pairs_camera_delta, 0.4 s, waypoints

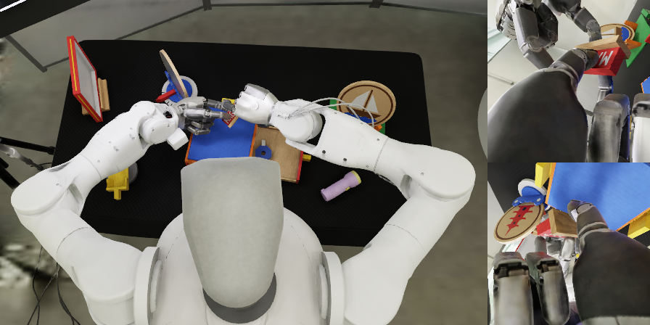R -10 -147 1116, -25 -20 95, 77 56 31, 50, tips -48 -67 201, -45 -127 201, -22 -79 98, -2 -81 91, 17 -86 81. L -38 -130 1128, 97 22 -12, 18 -25 95, 11, tips -39 87 191, -39 105 191, -24 80 97, -4 80 92, 15 86 82. Camera 1218, 0 -31 -95

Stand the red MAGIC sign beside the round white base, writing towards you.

R: position x=+10 y=+9 z=-36 rotation rx=-0.3 ry=+0.0 rz=+0.1 grip=+3 ring ring_x=+0 ring_y=+0 ring_z=+0 | L: position x=-24 y=+3 z=+5 rotation rx=+5.9 ry=-6.7 rz=+3.2 grip=-11 thumb thumb_x=+0 thumb_y=+0 thumb_z=+0
